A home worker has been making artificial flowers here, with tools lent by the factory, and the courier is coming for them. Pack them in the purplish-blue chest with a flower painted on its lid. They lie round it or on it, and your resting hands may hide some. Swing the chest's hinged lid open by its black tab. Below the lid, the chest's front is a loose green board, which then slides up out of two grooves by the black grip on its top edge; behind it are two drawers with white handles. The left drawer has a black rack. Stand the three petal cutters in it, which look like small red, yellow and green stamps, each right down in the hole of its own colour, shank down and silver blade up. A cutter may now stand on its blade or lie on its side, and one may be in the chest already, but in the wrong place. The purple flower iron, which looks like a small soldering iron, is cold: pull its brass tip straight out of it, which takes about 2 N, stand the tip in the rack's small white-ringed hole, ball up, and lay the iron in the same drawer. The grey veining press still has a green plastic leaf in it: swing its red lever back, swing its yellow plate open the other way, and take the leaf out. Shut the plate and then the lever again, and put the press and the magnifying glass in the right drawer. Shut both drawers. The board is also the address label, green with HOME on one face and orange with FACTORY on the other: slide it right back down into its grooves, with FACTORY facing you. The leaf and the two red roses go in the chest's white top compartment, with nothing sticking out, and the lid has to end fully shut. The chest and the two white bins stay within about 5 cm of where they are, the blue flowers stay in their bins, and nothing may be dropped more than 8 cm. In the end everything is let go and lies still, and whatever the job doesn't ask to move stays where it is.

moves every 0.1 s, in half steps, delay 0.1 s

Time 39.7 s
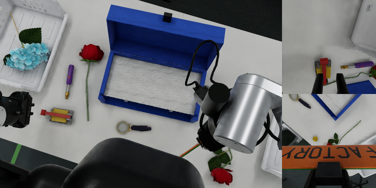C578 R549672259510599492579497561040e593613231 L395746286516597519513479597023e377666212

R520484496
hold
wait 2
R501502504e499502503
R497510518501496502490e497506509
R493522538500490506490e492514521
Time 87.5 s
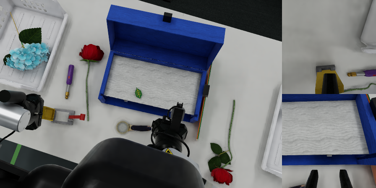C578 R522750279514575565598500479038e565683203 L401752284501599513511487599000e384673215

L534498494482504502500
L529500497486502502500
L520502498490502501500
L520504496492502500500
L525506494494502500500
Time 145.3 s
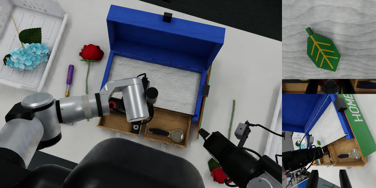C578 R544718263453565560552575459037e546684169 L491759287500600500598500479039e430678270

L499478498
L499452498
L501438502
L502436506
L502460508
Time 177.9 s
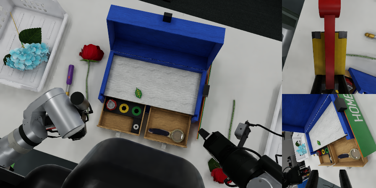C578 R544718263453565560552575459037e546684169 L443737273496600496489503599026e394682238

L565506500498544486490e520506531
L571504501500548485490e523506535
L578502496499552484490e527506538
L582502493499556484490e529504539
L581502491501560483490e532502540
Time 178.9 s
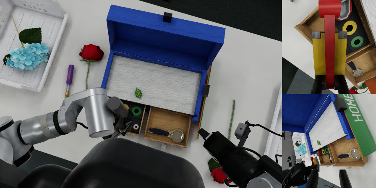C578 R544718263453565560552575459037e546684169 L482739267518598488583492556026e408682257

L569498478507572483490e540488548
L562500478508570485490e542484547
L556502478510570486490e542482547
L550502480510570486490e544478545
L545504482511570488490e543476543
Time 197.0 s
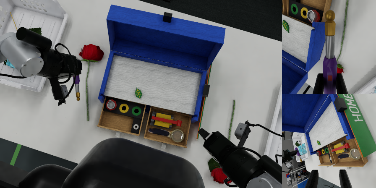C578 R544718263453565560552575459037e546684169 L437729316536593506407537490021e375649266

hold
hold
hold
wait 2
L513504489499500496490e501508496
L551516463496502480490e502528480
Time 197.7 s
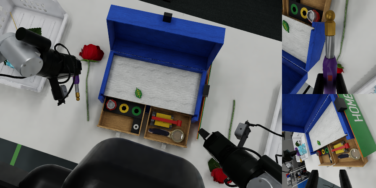C578 R544718263453565560552575459037e546684169 L438729316537593506408538490021e375652263

L601524426492500461490e508556458
L634518399489494445490e512576431
L648498390489486432490e516586405
L641472403492474429490e522582384
L618450429493460431490e530572369
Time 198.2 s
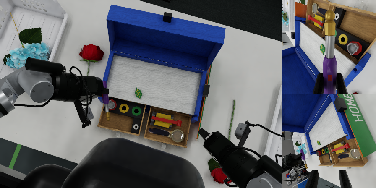C578 R544718263453565560552575459037e546684169 L471729295577563508439577481020e379666246

L584434459493450437490e536558363
L543434489494444447490e540540368
L511444507498446459490e539524385
L492460515497456471490e535512411
L488478510495472485490e522504445
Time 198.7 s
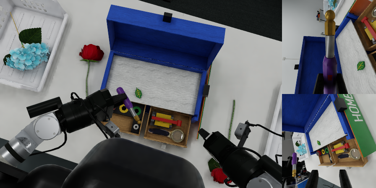C578 R544718263453565560552575459037e546684169 L481713293585527545490593464020e386676219

L495492504498488494490e510502478
hold
hold
hold
hold
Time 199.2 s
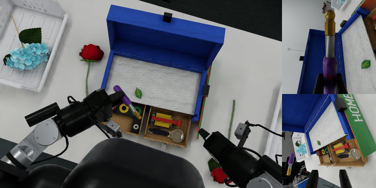C578 R544718263453565560552575459037e547684168 L480712293583525549494593463020e388677214

R497500503e502500499
R485496513503500503500e506498498
R468492525506502506500e510494493
R449488531510504512500e513492489
R432486530509504516500e516490484
R420482525509504520500e520488483
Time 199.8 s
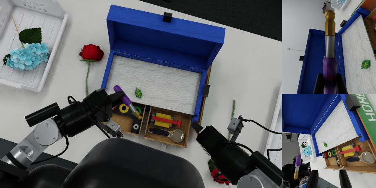C578 R534715270451557566544582463037e549682167 L480712293583525549494593463020e388677214

R410478520510506524500e522486483
R404478509507506529500e521484481
R405478497504506532500e521482481
R410476487500508534500e521482481
R417476478498508534500e519482481
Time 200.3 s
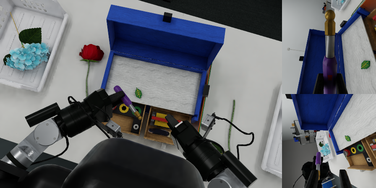C578 R511708274443537574516593466037e553679163 L480712293583525549494593463021e388677214

R431480475497506530500e518484484
R446484475496506526500e515486487
R460488479496504520500e512488490
R476494484495502512500e506492494
R491498492e503496497
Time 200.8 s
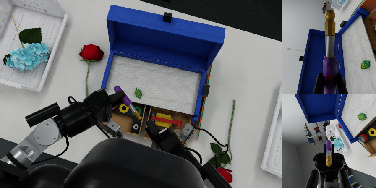C578 R498704269441527576494593463037e556676160 L480712293583525549494593463021e388677214

hold
hold
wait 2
R492502509500500500494
R487506519502502499494
R489502518
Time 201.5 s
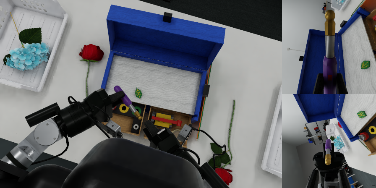C578 R497705270441527576495593463032e555677161 L480712293583525549494593463021e388677214

R487502519
R486506521
R484504522
R485504519
R485504519
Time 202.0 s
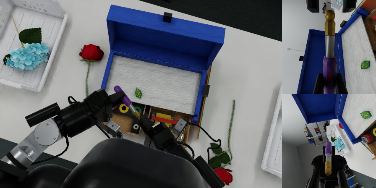C578 R494706275442527577494593463032e550681164 L480712293583525549494593463021e388677214

R487504519
R486502517
R488502514
R492502509
R497500505501500502468
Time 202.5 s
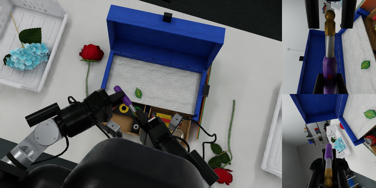C578 R491707278441526577494593463032e548683167 L480712293583525549494593463021e388677214

R499500503501500502468
R500500500500500500482
R500500500500500500488
R500500500500500500488
R500500500500500500488
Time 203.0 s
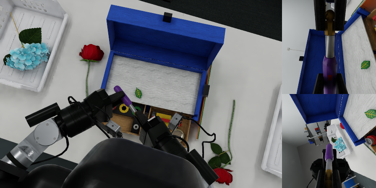C578 R491707278441526577494593464013e548683167 L480712293583525549494593463021e388677214

R503498495
R506498492
R507496489
R507496489
R506498492
R504498492
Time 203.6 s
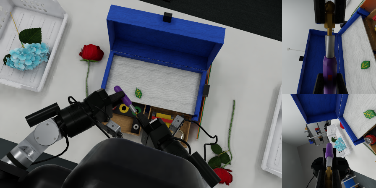C578 R493706276441526577493593464013e549682166 L481712293583525549494593463021e388677214

R504498492
R506498494
R506498494
R506496494
R508496493
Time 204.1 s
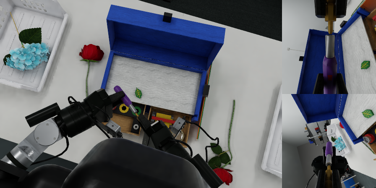C578 R494706274441526577494593464013e551681164 L481712293583525549494593463021e388677214

R508498493
R508498493
R506498494
R507498496
R506498498
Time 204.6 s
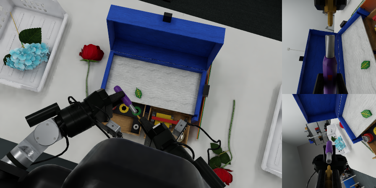C578 R495705273441526577493593463013e552679163 L481712293583525549494593463021e388677214

hold
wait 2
L500500500503502501490e499500503
L505502496509508508490e499502504
L510506491517516514490e502504508
L513508488526524521490e503504510
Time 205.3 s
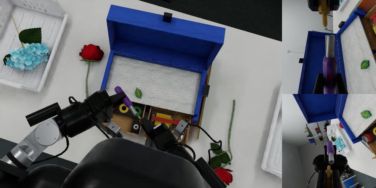C578 R495705273441526577494593464013e553679163 L482713291585526545487594470020e389677215

L510512486534530527490e504506513
L510516484541536531490e505508517
L507524483545542536490e508510518
L501534483549546541490e509510520
L491540486552550544490e509510522
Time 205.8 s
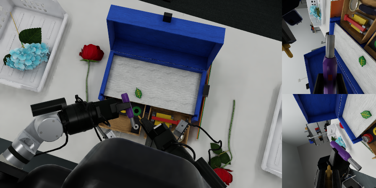C578 R495705273441526577494593464013e553679163 L484720285587541526454587517020e390679219

L482546489552552546490e510510524
L469550495552556546490e510510524
L458554501549558550490e512510525
L446554509545558551490e513510527
L435548514541558550490e512510525
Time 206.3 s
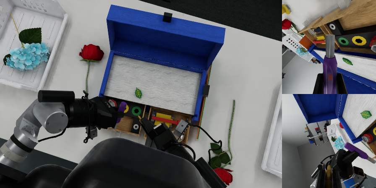C578 R495705273441526577494593464013e553679163 L475734282570571507451541577020e393681225

L424544518537556549490e512508525
L419536521532556549490e512506524
L417528524525552547490e512506525
L416518526518548545490e512506525
L417512524513542542490e512506524
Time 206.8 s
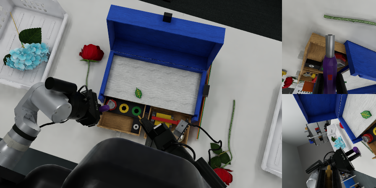C578 R495705273441526577494593464013e553679163 L453744286534594501489502599020e396683231

L423504522510536537490e510504520
L432498517504532532490e508504518
L442494516503526529490e507502517
L452492515501520523490e506502513
L465492509500514515490e505502509
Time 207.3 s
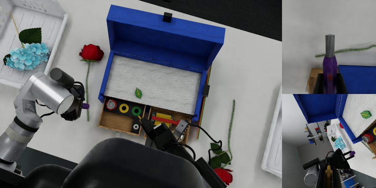C578 R495705273441526577494593464013e553679163 L436744290505600500518499598020e398684235

L481494506500508508490e503500503
L492498502e501500502
L499498504
hold
hold
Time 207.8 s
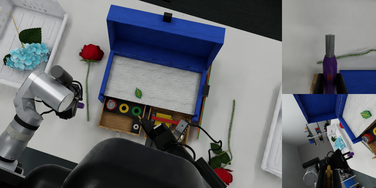C578 R495705273441526577494593464013e553679163 L434744290502600500521500598020e398684236

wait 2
R494502500501496497490e501502504
R475506500503488495490e503508516
R449512497507476487490e505518534
R424516492511464482490e504524551
R408520489516454476490e505528568
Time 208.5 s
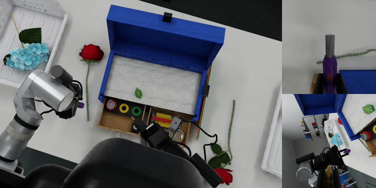C578 R486708271432528568508594468013e553682170 L434744291502600500521500598020e398684236

R398526482519444469490e504530585
R395532474524434463490e504528599
R403540466527428460490e502522613
R419548463532424454490e500514620
R441558460534420449490e497504625
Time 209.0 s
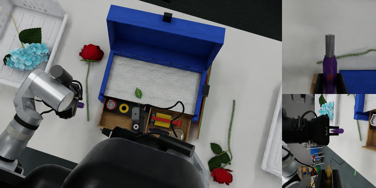C578 R462719262416546528550586507013e554687193 L434744291502600500521500598021e398684236

R468564464538418446490e494494628
R499570475538416442490e490484627
R527570492536420440490e484474622
R550562513536424440490e482464615
R570550530533430439490e481458607
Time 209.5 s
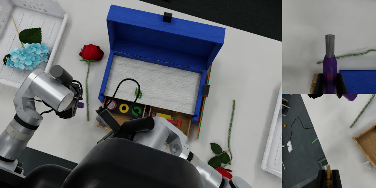C578 R465738256444583493555543571013e552683222 L434744291502600500521500598021e398684236

R581534546529438440490e479454595
R585520555526446443490e480454582
R579506559522454451490e479456567
R567496554518464459490e483462552
R550492545513476469490e487470538
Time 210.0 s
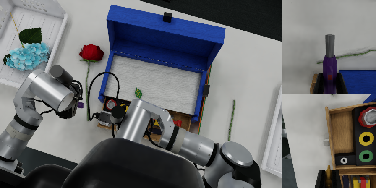C578 R486743267492600497527505596013e548674240 L434744291502600500521500598021e398684236

R528492529507486483490e490482522
R511496513504494492490e497492509
R503500503
hold
hold
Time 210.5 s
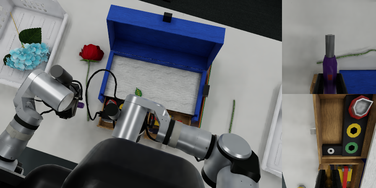C578 R490742271500600500521500598013e547671244 L434744291502600500521500598021e398684236

hold
R501512502
R503522503
R503524501
R502520499
R500518500
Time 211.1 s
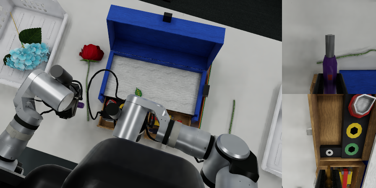C578 R490746272500600500521500598013e546671244 L434744291502600500521500598021e398684236

R500518500
R499518498
R501516497e500494506
R501514497e500494506
R505512503
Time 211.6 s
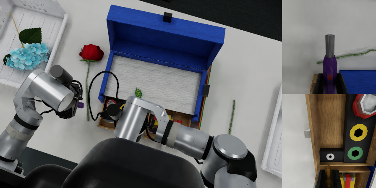C578 R490750271500600500520500598013e545671244 L434744291502600500521500598021e398684236

R503512503
R500508500
R497506499
R499508498
R499510498
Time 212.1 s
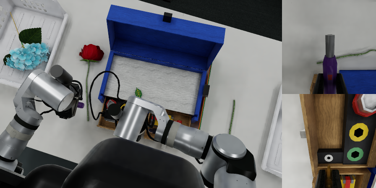C578 R491752272500600500521500598013e545671244 L434744291502600500521500598021e398684236

R499510498
R499508498
R499508498e500494506
R499510498e498492507
R501508502
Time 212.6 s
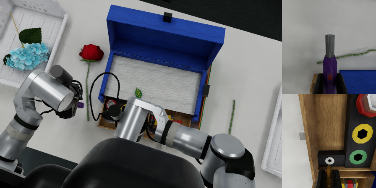C578 R490755272500600500520500598013e544671244 L434744291502600500521500598021e398684236

R501508502
R498508501
R499508498
R499504498
hold
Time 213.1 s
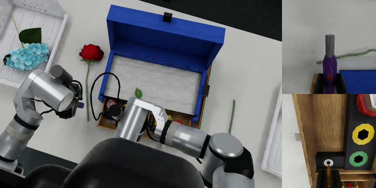C578 R491756272500600500521500598013e544671244 L434744291502600500521500598021e398684236

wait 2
R499504498
R499508498
R499506498
R499506498
R500508500
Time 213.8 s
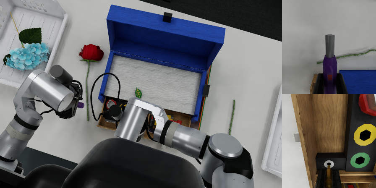C578 R491757272500600500521500598013e543672244 L434744291502600500521500598021e398684236

R499506498
R499506498
R499508498
R500506500
R500506500
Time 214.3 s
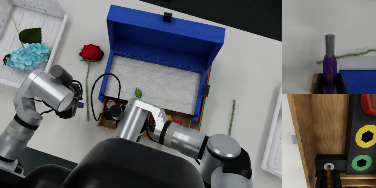C578 R491759272500600500521500598013e543672244 L434744291502600500521500598021e398684236

R499508498e500494506
R501506497e500492508
R503504501
R503506501
R503506501
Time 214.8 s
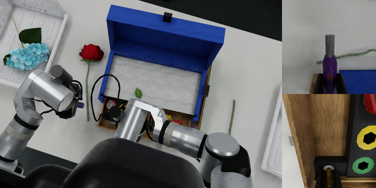C578 R490760272500600500521500598013e542671245 L434744291502600500521500598021e398684236

hold
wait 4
R502502499
R500502500500500500514
R499502498500500500508
R499500498500500500505
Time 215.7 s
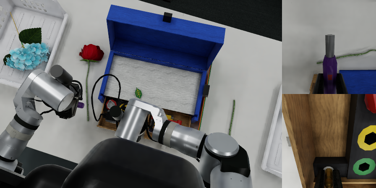C578 R491761272500600500521500598022e542671245 L434744291502600500521500598021e398684236

hold
hold
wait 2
R500480500
R500460500
R503452503501502502500
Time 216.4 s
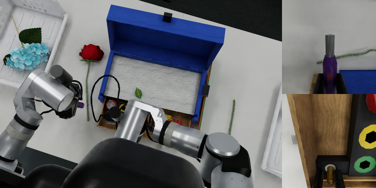C578 R490757271500600500520500598021e544671245 L434744291502600500521500598021e398684236

R506454500500504500500
R513462494500508500500
R513466489501512502500
R530460474500522500500
R540452462500530500500
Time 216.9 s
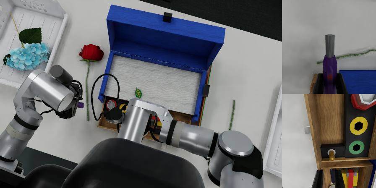C578 R494747268500600500531500595021e551668245 L434744291502600500521500598021e398684236

R546450458500532500500
R547450458500532500500
R547450456500532500500
R547450456500534500500e558476484
R528470475500520500500e536478495
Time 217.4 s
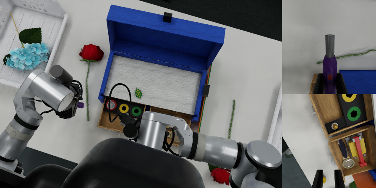C578 R504733256499600500559501580021e564667240 L434744291502600500521500598021e398684236

R513490496
hold
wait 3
R515514493500502500500e515502487
R552546471503512501500e545508450
R594580433502520499500e579508406
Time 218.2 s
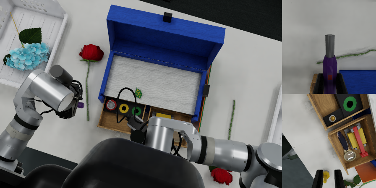C578 R509736254499600502563499578021e572664234 L434744291502600500521500598021e398684236

R624594388497522497500e594498374
R626582360495518497500e589482363
R607556359493512498500e571470379
R569530394493508498500e544472419
R531510451496504499500e518486465
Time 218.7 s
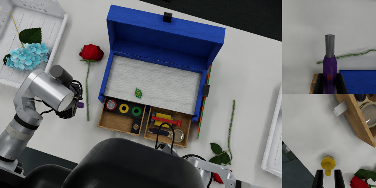C578 R535753227500600501573500569021e588662211 L434744291502600500521500598021e398684236

R507502487
hold
hold
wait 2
L513504496e505502503
L549512489497498497490e517506514
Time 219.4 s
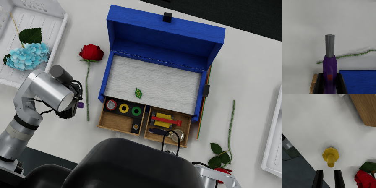C578 R536753225500600500573500568021e590661207 L434744291501600500520500598021e400685237

L598520478494500495490e535512525
L630522467e549514535
L644522457e556514539
L637518448e556510539
L618514450503506501490e553506536
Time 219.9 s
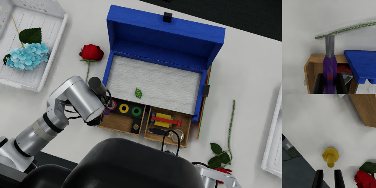C578 R536753225500600500573500569021e590661207 L463749282503600497518502598021e409687243

L590510459505506503490e544504528
L556504472503506501490e528502516
L523502486e512500505
L505500496
hold
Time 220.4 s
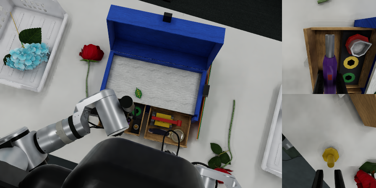C578 R536753225500600500573500569021e590661207 L475750277502600499521500598021e416688248

L503500497
L503500497
L503500497
L501502497
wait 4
L502504499
L502506499
L504512499
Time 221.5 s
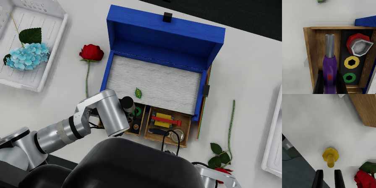C578 R536753225500600500573500569021e590661207 L476751276502600499521500598021e416688248

L504516501
L502522499e494494514
L500528500e492494515
L494530502
L496530501
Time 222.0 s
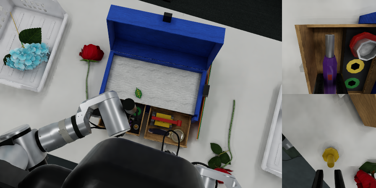C578 R536753225500600500573500569021e590661207 L476757276502600499521500598021e416687250

L498528501
L499528498
L500530500
L500522500
L500508500500500500514
